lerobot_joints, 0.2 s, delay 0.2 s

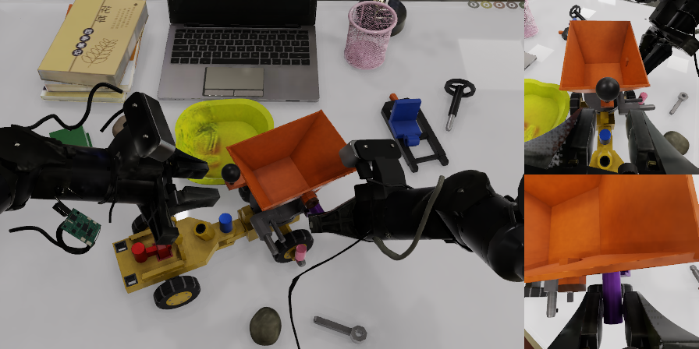R joints 6 93 -55 58 35 -47, 354 -129 106, 37 57 -73, 36 -81 -45, 15. L joints -18 101 -72 -63 52 88, 358 31 191, 27 -79 -55, -94 -33 0, 24. Camera 6 -37 726, 56 -1 -83, -1 -100 0
{"right_j1.pos": 6.4, "right_j2.pos": 93.2, "right_j3.pos": -54.5, "right_j4.pos": 57.8, "right_j5.pos": 34.7, "right_j6.pos": -46.7, "right_grip.pos": 17, "left_j1.pos": -17.9, "left_j2.pos": 101.5, "left_j3.pos": -72.4, "left_j4.pos": -63.4, "left_j5.pos": 51.6, "left_j6.pos": 87.9, "left_grip.pos": 27}

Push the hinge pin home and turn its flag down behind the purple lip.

{"right_j1.pos": 6.5, "right_j2.pos": 93.8, "right_j3.pos": -54.4, "right_j4.pos": 61.1, "right_j5.pos": 34.5, "right_j6.pos": -47.1, "right_grip.pos": 0, "left_j1.pos": -17.9, "left_j2.pos": 101.5, "left_j3.pos": -72.4, "left_j4.pos": -63.4, "left_j5.pos": 51.6, "left_j6.pos": 87.9, "left_grip.pos": 26}
